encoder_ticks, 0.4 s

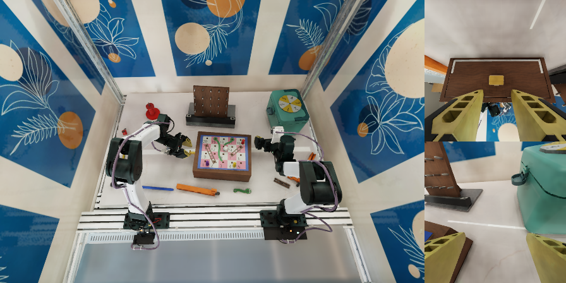R joints 0 88 22 41 -12 3, 381 -273 90, 89 20 -42, 16 -98 -13, 93. L joints -10 108 69 -47 47 -95, 316 120 84, -8 -72 -69, 99 -11 0, 43. Camera -146 7 973, 50 0 -87, -2 -100 -1
2046,3046,2303,2509,1909,2082,93,1932,3277,2836,1516,2580,968,43

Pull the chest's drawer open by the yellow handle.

2046,3046,2303,2509,1909,2082,93,1910,3300,2805,1591,2578,938,44
